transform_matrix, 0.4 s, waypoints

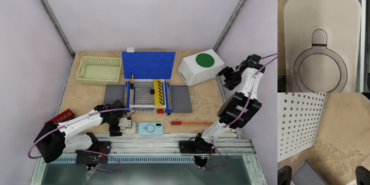R 354 -461 184, 42 17 -89, -69 -58 -44, 70. L 111 144 39, -2 -28 -96, -100 2 2, 88. Camera -166 25 949, 50 1 -87, 0 -100 -1
right matrix: 0.586 -0.691 0.424 0.354 -0.800 -0.576 0.167 -0.461 0.129 -0.437 -0.890 0.184; gripper: 0.070
left matrix: -0.014 -1.000 -0.024 0.111 -0.960 0.020 -0.278 0.144 0.278 0.019 -0.960 0.039; gripper: 0.088

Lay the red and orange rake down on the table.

right matrix: 0.436 -0.761 0.480 0.406 -0.899 -0.393 0.193 -0.458 0.042 -0.515 -0.856 0.213
left matrix: -0.022 -1.000 -0.002 0.119 -0.956 0.022 -0.292 0.139 0.291 -0.004 -0.957 0.030
